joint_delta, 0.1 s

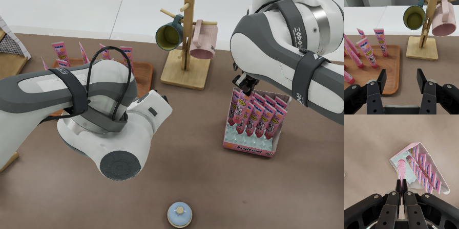R joints 66 5 -39 -101 1 108 -20, 517 -123 245, 3 1 -100, 75 -66 2, 5. L joints -21 -11 -20 -140 97 149 -121, 521 145 187, 87 6 -50, 6 -100 -3, 57. Camera 2 2 851, 57 7 -82, 12 -99 -1

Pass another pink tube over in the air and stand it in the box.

R505491500442488560517495 L517551514521542490447501
